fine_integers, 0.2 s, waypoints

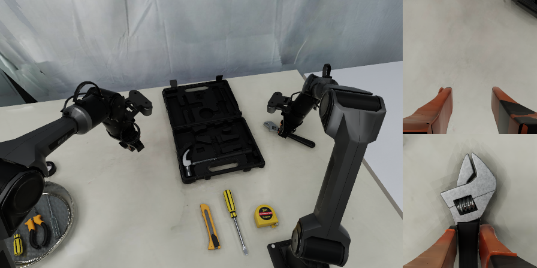R 404 -431 15, 10 12 -99, 72 -69 -1, 22. L 377 84 128, 13 -7 -99, -84 -55 -7, 40. Camera -92 -15 717, 60 -15 -78, -21 -98 2
40382,-43097,1533,-28127,-12015,-2187,2169,37667,8385,12812,-27502,14971,-2229,4044

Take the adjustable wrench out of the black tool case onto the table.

40376,-43110,1502,-28131,-12001,-2205,0,37206,4358,11844,-26324,17082,-1901,3956
